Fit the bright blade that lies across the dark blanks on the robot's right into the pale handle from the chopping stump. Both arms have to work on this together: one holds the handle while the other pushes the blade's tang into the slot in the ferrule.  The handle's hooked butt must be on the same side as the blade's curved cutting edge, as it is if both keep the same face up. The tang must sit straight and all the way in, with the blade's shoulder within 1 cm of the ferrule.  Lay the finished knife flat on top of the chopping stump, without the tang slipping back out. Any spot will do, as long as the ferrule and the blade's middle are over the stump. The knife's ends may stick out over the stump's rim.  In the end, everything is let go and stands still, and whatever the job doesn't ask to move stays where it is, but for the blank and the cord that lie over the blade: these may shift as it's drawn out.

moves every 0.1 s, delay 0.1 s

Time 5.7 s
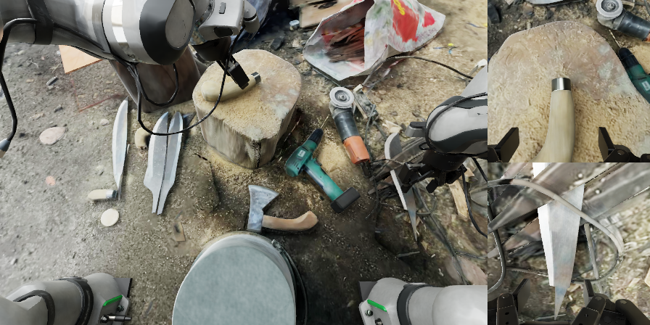C565 R622662303502595468600497498066e601512244 L496616366533592522555500416089e418515255

L506499502
L505499502
L505498502
L505498502
L505498502
L505498502
L505498502
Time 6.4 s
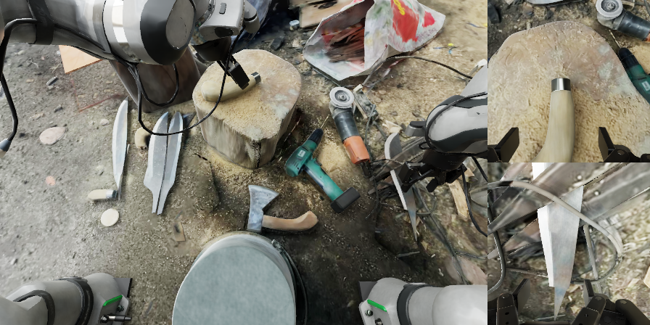C565 R622662303502595468600497498066e601512245 L496616366533592522555500416089e418515255

L504499502
L503500502
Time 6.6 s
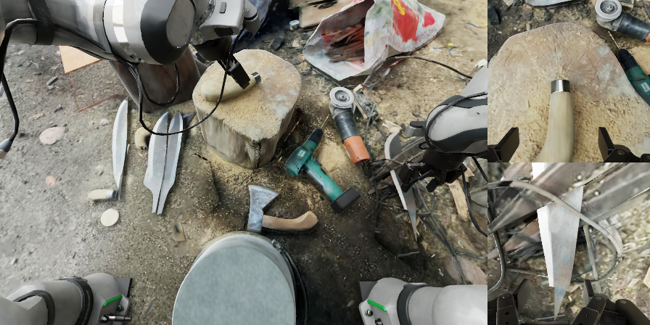C565 R622662303502595468600497498066e601512245 L497616366534591522555500416089e418515256

L502500502
hold
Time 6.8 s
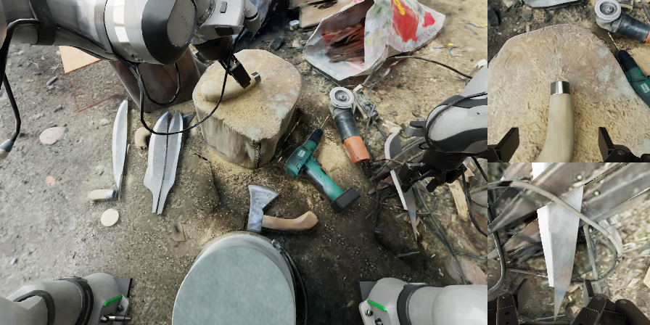C565 R622662303502595468600497498066e601512245 L497616366534591522554500416089e419515256

hold
hold
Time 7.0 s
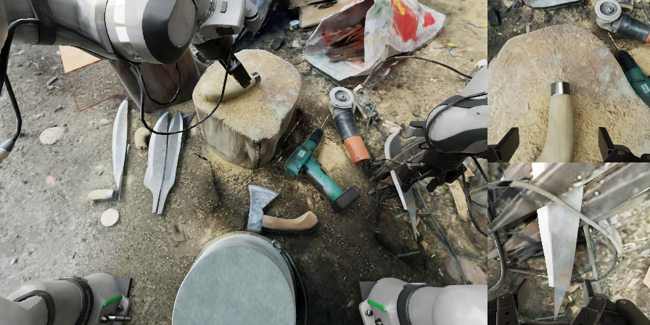C565 R622662303502595468600497498066e601512245 L497616367534591522554500416089e419515256

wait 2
R500504499 L500503500
R501507499 L500506500
R501516500 L500514500500500500493
R501523501 L499520500500500500493
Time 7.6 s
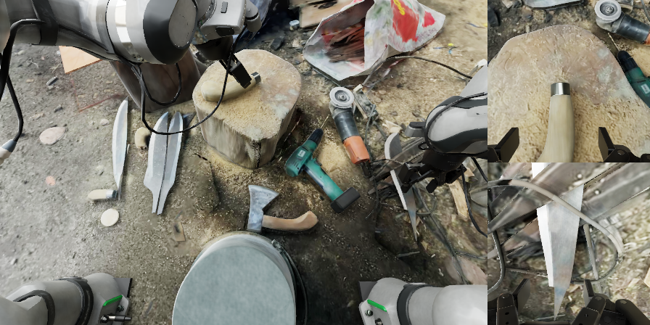C565 R622663303502594467600497498066e601512246 L497617367534591522554500416089e419515257

R501522501 L499518500500500500493
R501523500 L498519499500500500484
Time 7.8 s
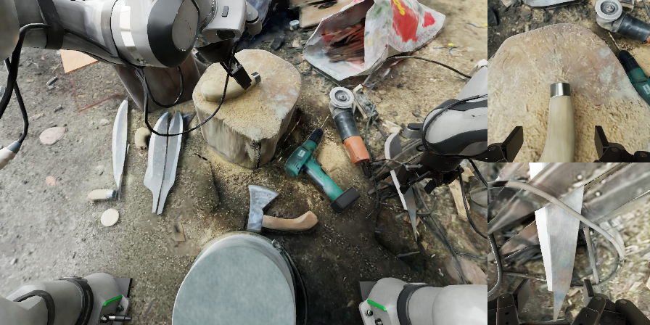C565 R622666303502594467600497498066e602513249 L498620367535591522554500416082e420516258

R501520501 L497516497500500500485
R501518502501500501500 L496514497500500500485
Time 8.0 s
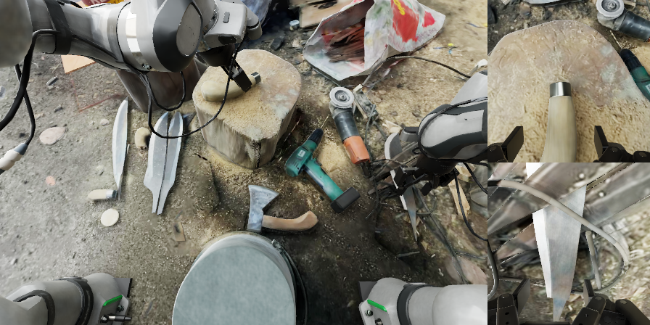C565 R622669303502594467600497498066e602513252 L498622368535591522554499416067e421517259

R501514502 L496512496
R501512502 L496510496
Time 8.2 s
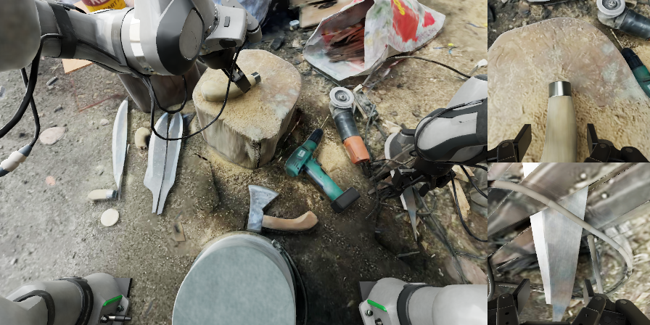C565 R622671303502594467600497498066e603514254 L498624368535591522554499416067e422517260

R501511502 L496510496
R501511502 L495509495
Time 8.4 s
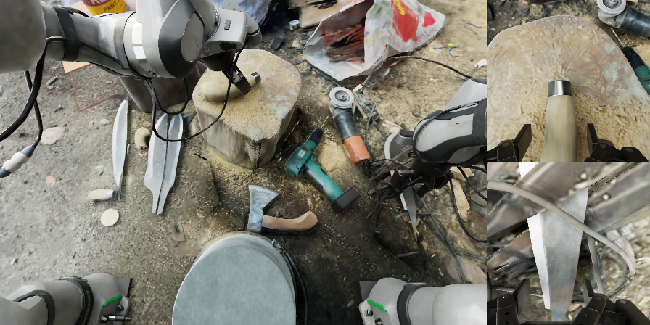C565 R622673303502594467600497498066e603515256 L498625368535591522554499416067e422517261

R501509502 L495508495
R501508501 L495507495
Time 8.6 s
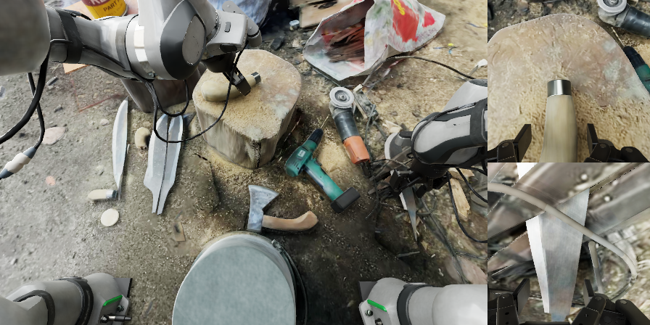C565 R622674303502594467600497498066e603515257 L498626368535591522554499416067e422518261

R501507501 L495506496
R501505501 L495505496
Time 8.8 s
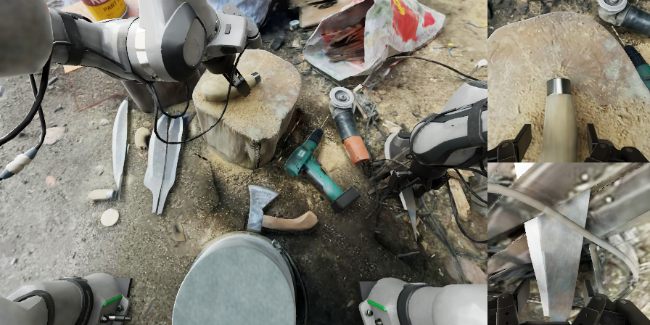C565 R622675303502594467600497498066e604515258 L498627368535591522554499416067e422518261

R500503501 L495503496
R500502502 L495502496
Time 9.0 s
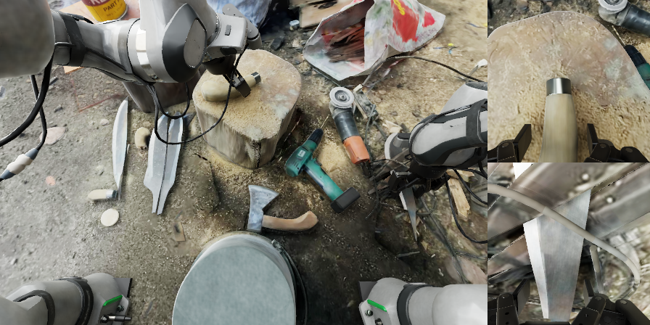C565 R622676303502594467600497498066e604516259 L498628368535591522554499416067e423518262

R501501502 L495502495
R500501502502500500460 L495501495500500501460
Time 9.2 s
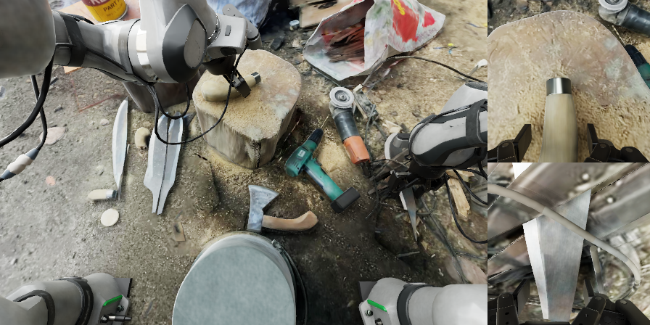C565 R622676303502594467600497498066e604516259 L498628368535591522554499416067e423518262

R500501501502500500460 L495501495500500501460
R500501501502500500460 L495501496500500501460
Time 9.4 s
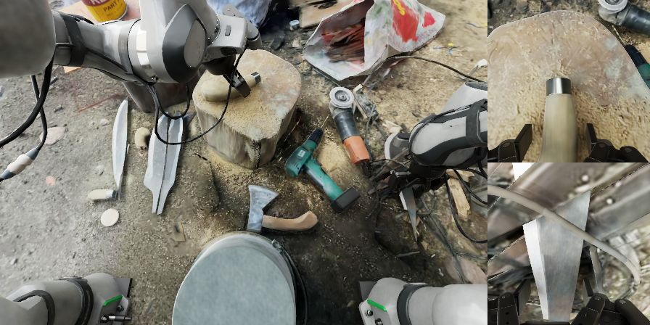C565 R622676303502594467600497498049e604516259 L498628368535591522554499416049e423518262

R500501500501500500460 L495501496500500501460
R500501500501500500460 L495502495500500501460
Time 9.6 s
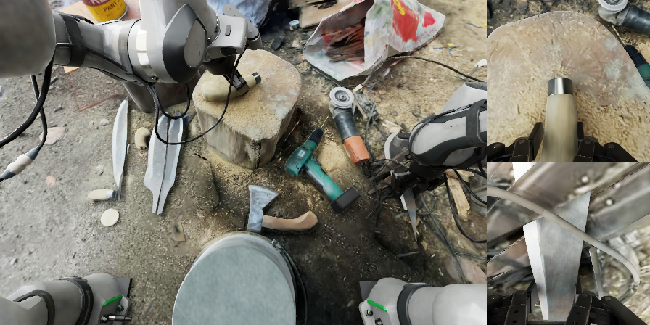C565 R622676303502594467600497498044e604516259 L498627368535591522554499416043e423518262

R500501500501500500460 L495502495500500501460
R500501500501500500460 L495502495500500501460
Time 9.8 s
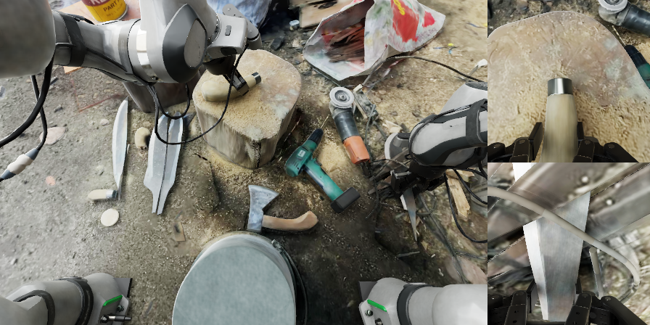C565 R622676303502594467600497498044e604516259 L498627368535591522554499416043e423518262

L495502495
L495502495
L495502495
L495502495
L495502495
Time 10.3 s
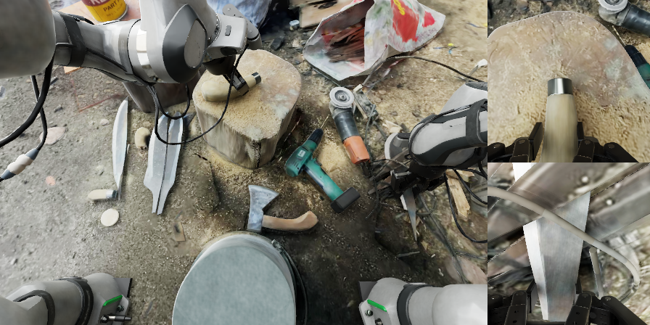C565 R622676303502594467600497498044e604516259 L498628368535591522554500416043e423518261

L495502495
L495502495
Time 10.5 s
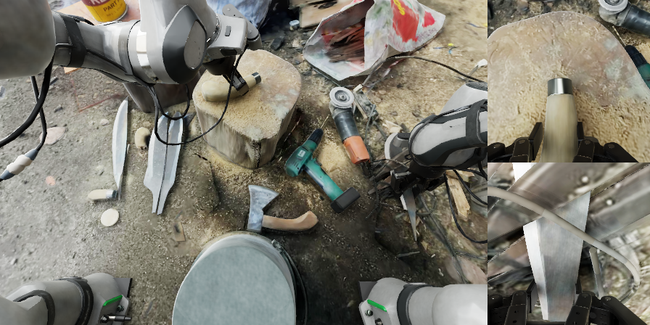C565 R622676303502595467600497498044e604516259 L498627368535591522554500416043e422518261

L495502495
L495502495
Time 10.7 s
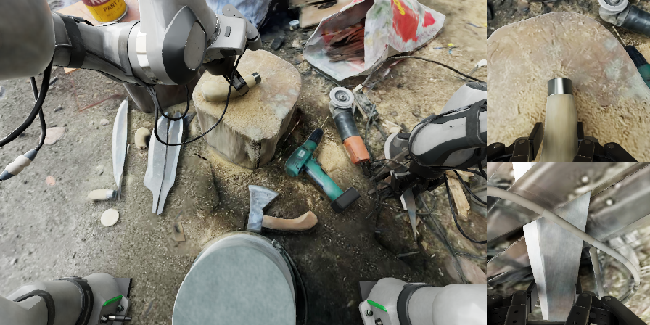C565 R622676303502595467600497498044e604516259 L498628368535591523554500416043e422518261

L495502496
L496502497
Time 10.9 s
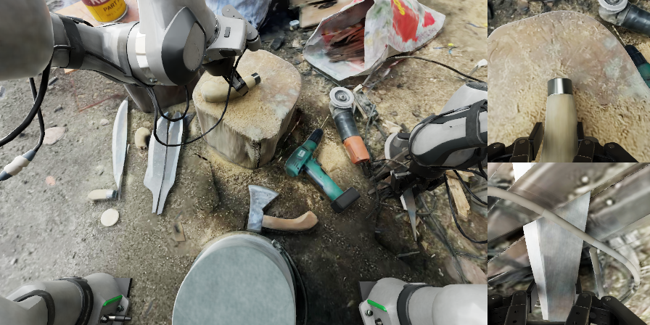C565 R622676303502595467600497498044e604516259 L498628367535591523554500416043e422517261

L496501498
L497501498
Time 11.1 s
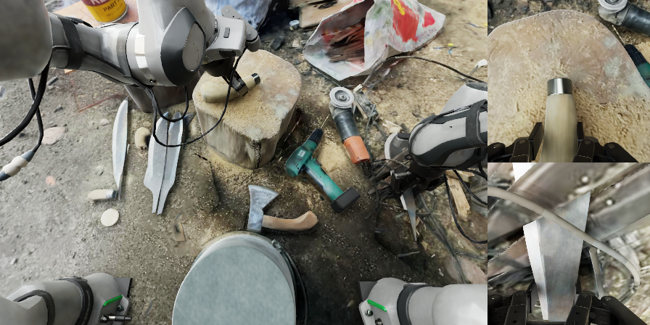C565 R622676303502595467600497498044e604516259 L498628367535591522554500416043e422517261

L497501499
R500498497 L497499499
R499496494499500500490 L497497499
R498491487497500501490 L495493498
R497486479495500501490 L494488498499501501490
R496478470492499501490 L487485496500504500490
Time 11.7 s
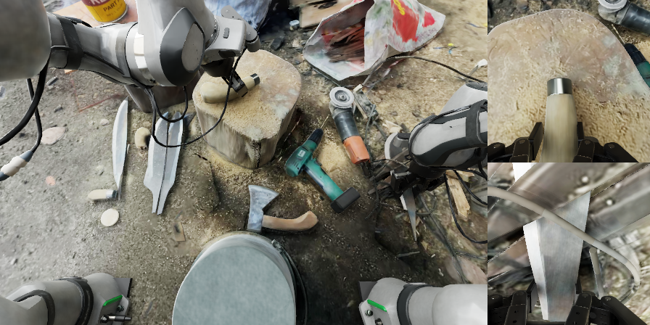C565 R622676303502595467600497498044e604516259 L497628366534591522554500416043e422517260

R496470461488499502490 L482482495500506500490
R497462455486498502490 L474482493501510499490
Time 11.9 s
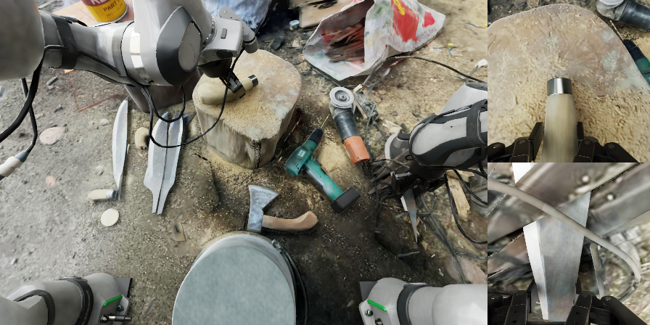C565 R622675300502593463600498498044e604515258 L494627365534592520552500414042e420516259

R498457455486497503490 L470482492502512497490
R499453458486496503490 L471483491502512496490
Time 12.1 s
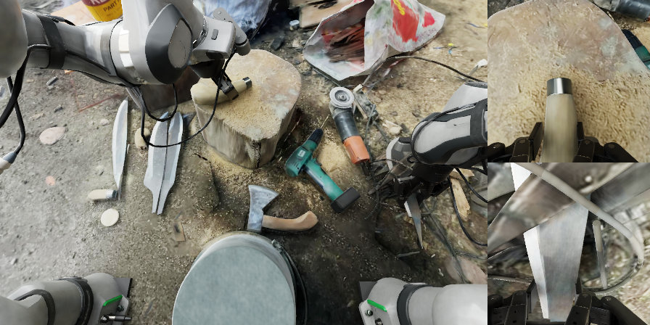C565 R622671295501590456600498499044e603514255 L489627363534592518546500411042e418515257

R501451460486495503490 L474484491502511495490
R502449462486494504490 L483484494502508495490
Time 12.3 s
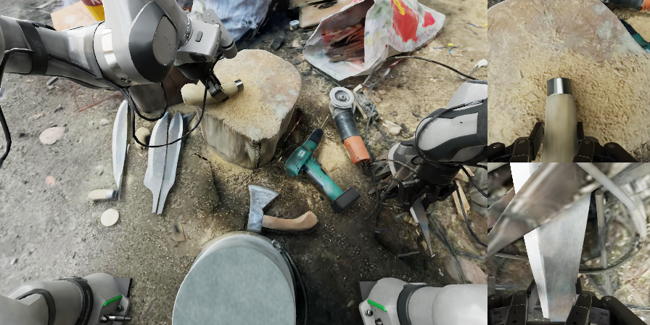C565 R622667289501586450600498500044e603513252 L483627361535592516541500409042e416514255

R503448465485494504490 L491484498502506495490
R505447468484493504490 L500483502501503496490
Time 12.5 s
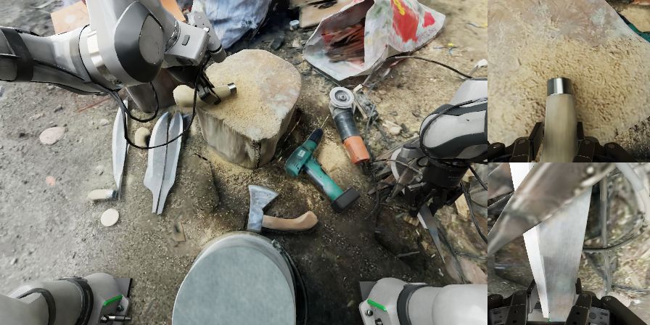C565 R622661284502582443600499503044e602513249 L479627359537592515537500407042e414514253

R507447471484492504490 L505483505501502496490
R508447473484492504490 L508483508501501496490
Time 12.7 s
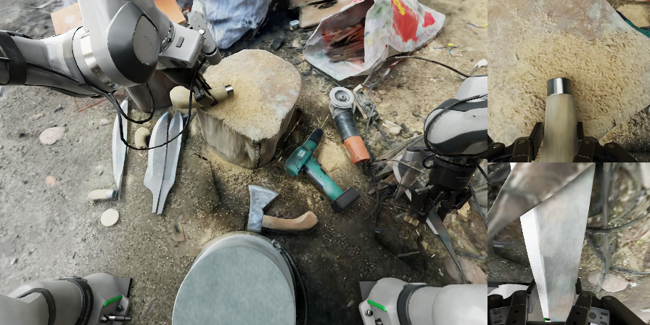C565 R623656280503577437600500506044e602512247 L479627358537592514536500407042e414513252

R507446474483491504490 L508484509501500496490
R506445475483491503490 L508484509501500496490
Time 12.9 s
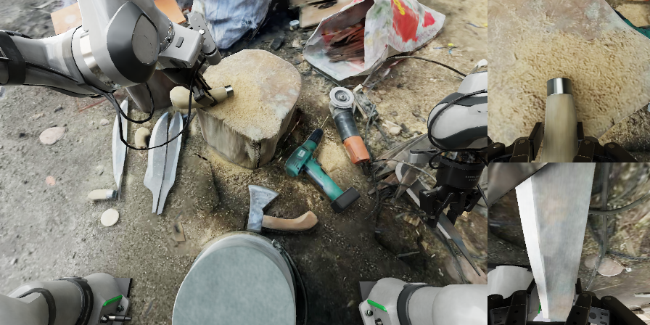C565 R625651276505572430600502509044e601512246 L479627358537592514536500407042e414513252

R504444477483491503490 L508484509501500496490
R501443481485492503490 L508484509501500496490
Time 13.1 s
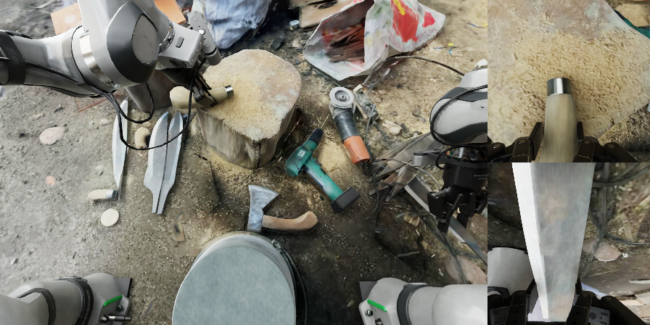C565 R627645273507566425599503512044e601512246 L479627358537592514536500407042e414513252

R499442485488494503490 L508483510501500496490
R496442495495497503490 L508483510502500496490
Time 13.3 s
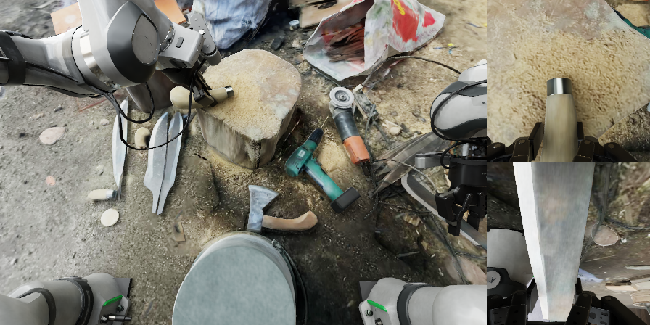C565 R627640270509560420599504514044e601512245 L479627358537592514536500407042e414513252

R494442504500499502490 L508484510501500496490
R491444516508502502490 L508486509501500496490
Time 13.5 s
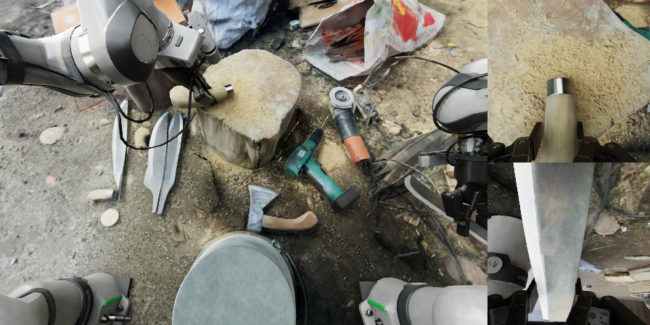C565 R627634271509559419599504514044e600511243 L479626358537592515536500407042e413513251

R486447525514504502490 L507487509501500496490
R481452532519507503490 L507488509501500497490
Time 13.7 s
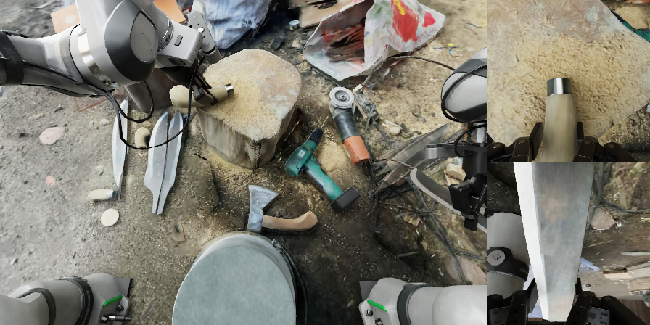C565 R628629275510563423599502514044e600511239 L479626358538591515536500407042e413513251

R475456534521509503490 L507488509501500497490
R476464525516508503490 L507488509501500497490
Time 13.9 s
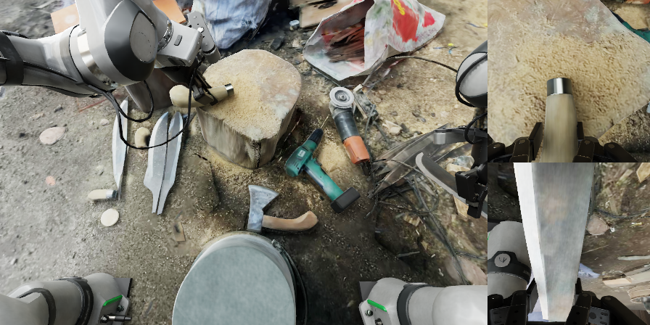C565 R627624281507571429599500510044e599510234 L479626358538591515536500407042e413513251

R471471526513509503490 L507488509501500497490
R466478529511511502490 L507488509501500497490
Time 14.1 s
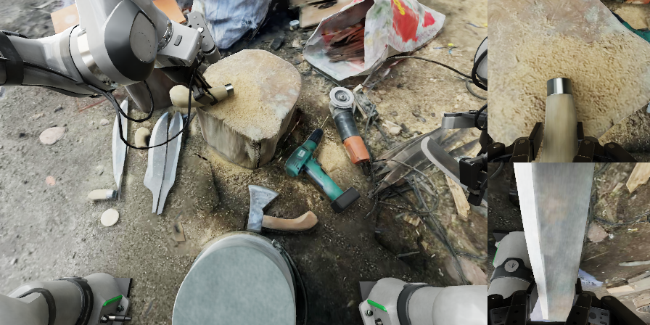C565 R625621285505576435600499507044e598510230 L479626358538591515536500407042e413513251

R464483531510511502490 L507488509501500497490
R461485535508511502490 L507488509501500497490
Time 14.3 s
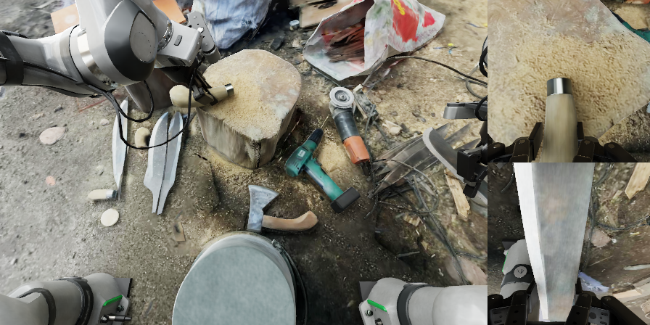C565 R622620290502579439600498501044e598510229 L479626359538591515536500407042e413513251

R459487537506511502490 L507489507
R458488539504512502490 L506493505
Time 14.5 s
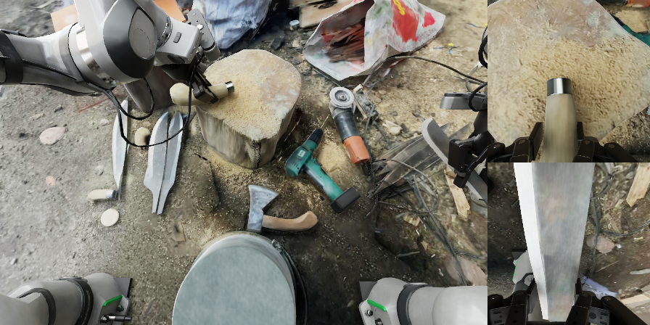C565 R618619294500582442600497496044e597510230 L480624360539591515536500407042e413513251

R465490532502510502490 L504497502
R465492534501510502490 L503499501
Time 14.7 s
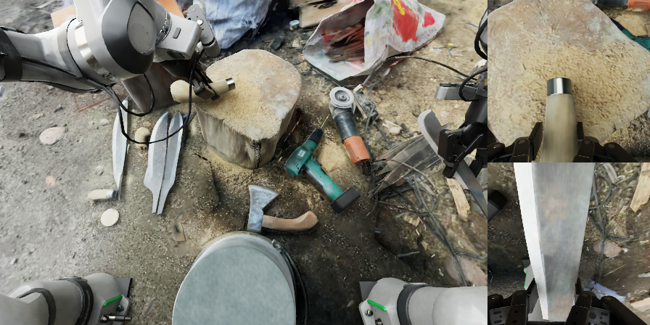C565 R613619299498583445599496491044e597510231 L480623361540590516536500407042e413513251

R463492536501511502490 L503500500
R459492540502512502490 L503500500
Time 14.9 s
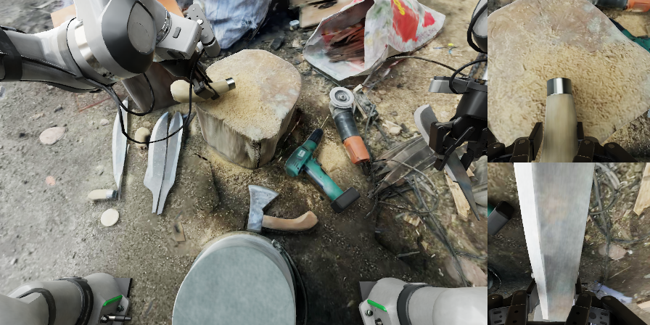C565 R610620303496584446599495486044e597510235 L480623361540590516536500407042e413513251

R464491534502509503490 L503500500
R463490534502509503490 L503500500
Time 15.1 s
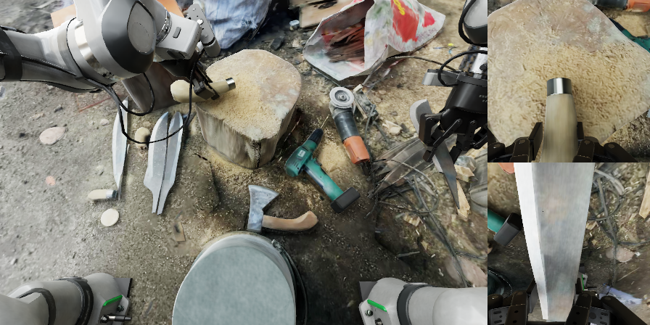C565 R606620309494585448598495480044e598511238 L480623360540590516536500407042e413513251

R462490536502510503490 L502500500
R459489539502512502490 L502500501
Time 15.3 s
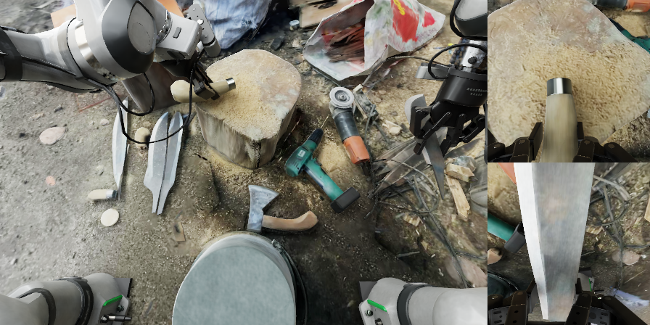C565 R603620313492586449597494476044e597511241 L480623360540590515536500407042e413513251

R464489533502509503490
R463489534502509503490
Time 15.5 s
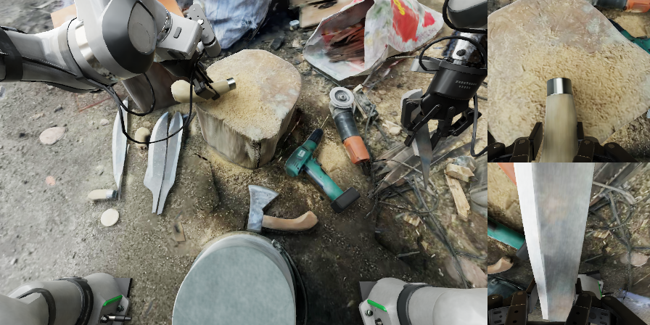C565 R599621318491587451595494471044e597511244 L481623360540590515536500407042e413513251

R461489536502510503490
R458489539502512502490
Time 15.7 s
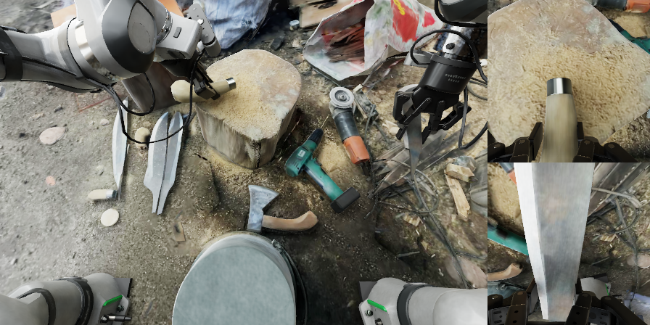C565 R595621323489588453594494466044e597512246 L480623360540590515536500407042e413513251

R463488532501509503490
R462488533502509503490
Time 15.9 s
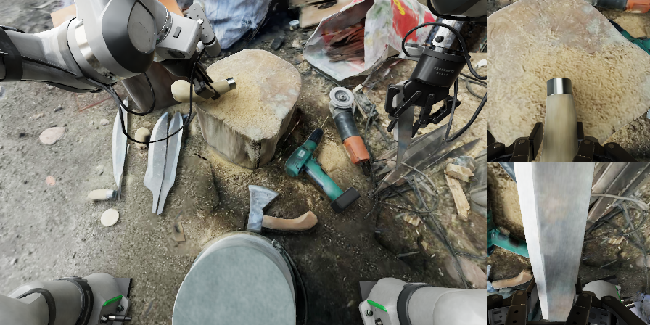C565 R591621328488588455592493461044e597512249 L481623360540590515536500407042e413513251

R461489536502510503490
R458488540503512503490
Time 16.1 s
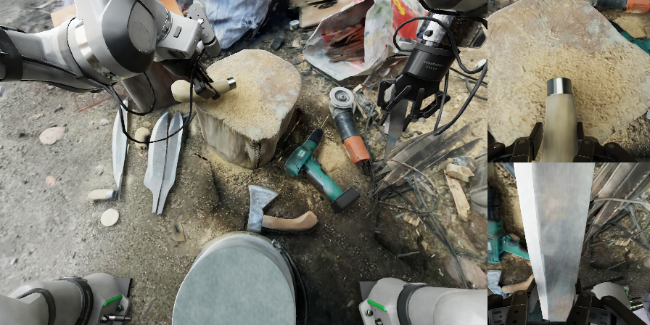C565 R588621332486589457590493457044e597513252 L481623360540590515536500407042e413513251

R463488532502509503490
R463488533502509503490
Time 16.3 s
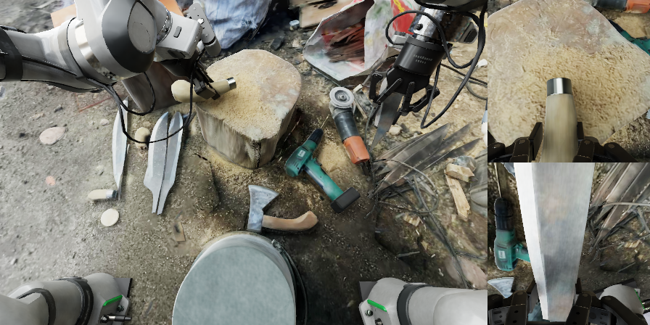C565 R584622338485590460588493452044e596514255 L481623360540590515536500407042e413513251

R461488535502510503490
R458488539502511503490
